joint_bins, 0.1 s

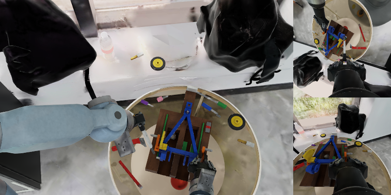R joints -144 -56 79 132 110 26 74, 436 -77 163, 74 10 -66, 14 -99 0, 9. L joints -104 -61 131 -129 -33 5 30, 410 161 300, 37 -11 -92, -59 74 -32, 16. Camera 129 17 1232, 37 15 -92, 39 -92 0

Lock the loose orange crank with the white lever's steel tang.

128 128 128 128 128 128 128 0 127 127 130 128 161 109 121 0
